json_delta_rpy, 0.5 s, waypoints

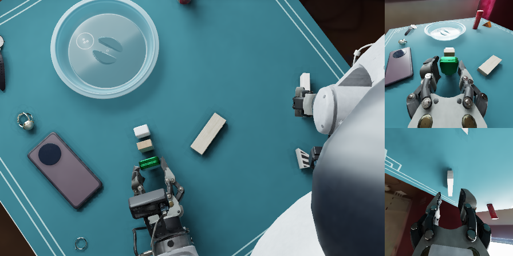R 223 -221 66, 21 -16 -96, 60 80 0, 42. L 310 119 51, 93 -32 -17, -32 -95 0, 43. Camera 197 97 1015, 13 -10 -99, -59 -81 0

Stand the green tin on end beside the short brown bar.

{"right": {"position": {"x": 0.1, "y": 0.0, "z": 0.0}, "grip": 0.34}, "left": {"position": {"x": -0.3, "y": -1.7, "z": -3.1}, "rotation": {"roll": 0.1, "pitch": -0.2, "yaw": 0.0}, "grip": 0.00}}
